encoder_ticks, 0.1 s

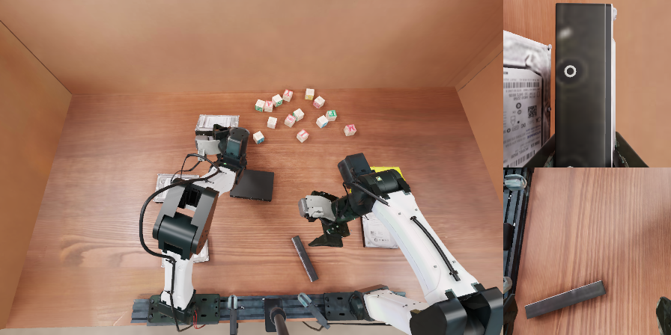R joints 12 83 65 -76 -39 -79, 200 -98 174, -19 60 -77, 98 5 -21, 91. L joints -20 126 71 25 -41 -99, 544 167 89, 84 39 -37, 42 -3 91, 26. Camera 74 56 881, 38 0 -92, -1 -100 0
2185,2996,2791,1182,1605,1154,91,1816,3482,2856,2331,1581,925,26

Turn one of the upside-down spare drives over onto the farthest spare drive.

2185,2996,2791,1182,1605,1154,91,1816,3494,2877,2308,1556,907,0
